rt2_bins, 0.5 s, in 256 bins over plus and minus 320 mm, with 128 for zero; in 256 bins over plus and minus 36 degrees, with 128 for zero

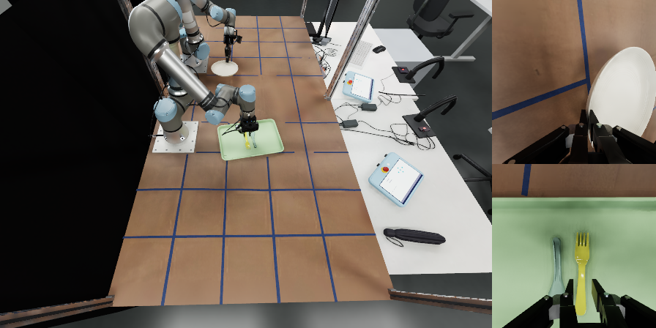R 430 -397 62, 0 0 -100, -98 -18 0, 27. L 286 313 71, -10 -59 -80, -13 -79 60, 5. Camera 408 -1135 988, 1 50 -87, 100 -1 1

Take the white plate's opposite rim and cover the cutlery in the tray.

0 128 128 128 128 128 128 176 166 117 164 139 127 142 254
